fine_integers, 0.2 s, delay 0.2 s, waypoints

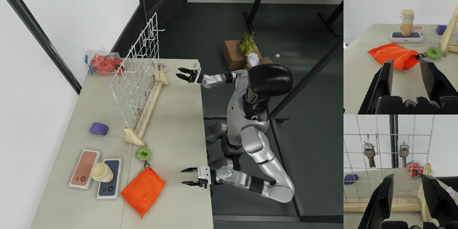R 312 -259 211, 97 -14 18, -15 -99 -1, 37. L 244 266 142, 98 11 -18, 11 -99 0, 36. Camera 276 420 885, 6 -52 -85, -99 -11 0
31192,-25869,21066,19449,-1478,23230,3650,24420,26620,14250,-23567,-1314,-19614,3626

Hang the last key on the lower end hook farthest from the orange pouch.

30531,-25817,20844,19582,-1487,23053,3712,24440,26605,14271,-23533,-1303,-19582,3792
